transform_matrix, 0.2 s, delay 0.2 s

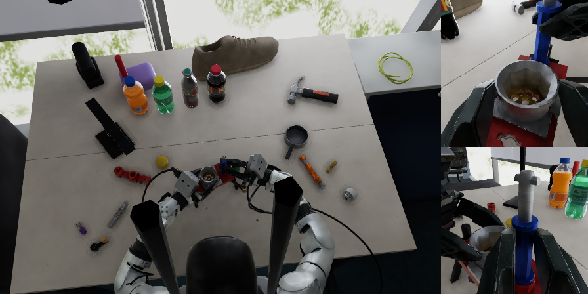R 370 -22 128, 40 92 1, 92 -40 1, 14. L 349 30 98, 67 -69 -27, -72 -69 0, 50. Camera -27 12 1047, 44 -3 -90, -8 -100 -1
right matrix: -0.009 0.917 0.398 0.370 -0.006 -0.398 0.917 -0.022 1.000 0.006 0.010 0.128; gripper: 0.014
left matrix: 0.183 -0.721 0.669 0.349 -0.192 -0.693 -0.695 0.030 0.964 -0.001 -0.266 0.098; gripper: 0.050

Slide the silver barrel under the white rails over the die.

right matrix: -0.009 0.900 0.436 0.369 -0.006 -0.436 0.900 -0.021 1.000 0.005 0.010 0.128; gripper: 0.000
left matrix: 0.173 -0.751 0.638 0.350 -0.202 -0.661 -0.723 0.031 0.964 -0.004 -0.266 0.097; gripper: 0.008
